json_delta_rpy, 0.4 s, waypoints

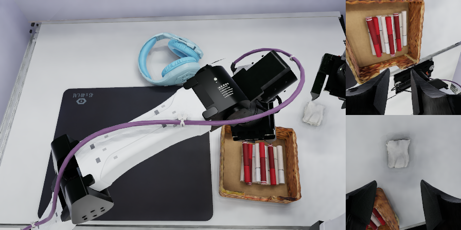R 365 -393 114, 31 -16 -94, -37 -93 4, 69. L 233 -182 182, 24 -47 -85, -12 -88 46, 31. Camera 10 -17 737, 44 5 -89, 2 -100 -4

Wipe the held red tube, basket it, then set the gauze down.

{"right": {"position": {"x": 2.4, "y": -1.2, "z": 15.9}, "rotation": {"roll": -0.4, "pitch": -2.0, "yaw": 0.0}, "grip": 0.73}, "left": {"rotation": {"roll": 0.1, "pitch": 0.0, "yaw": 0.0}}}
